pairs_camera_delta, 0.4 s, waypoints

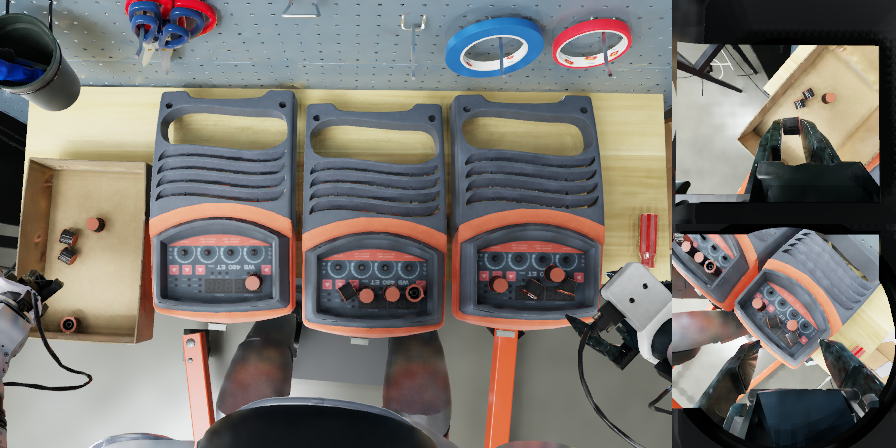R 312 91 685, -36 -28 89, 71 -70 6, 69. L -403 77 749, -27 -23 94, 77 -63 7, 19. Camera 855, -2 -10 -99

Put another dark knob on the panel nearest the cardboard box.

R: grip=+1 | L: position x=+53 y=-3 z=-23 rotation rx=+3.1 ry=+3.3 rz=+17.7 grip=-5
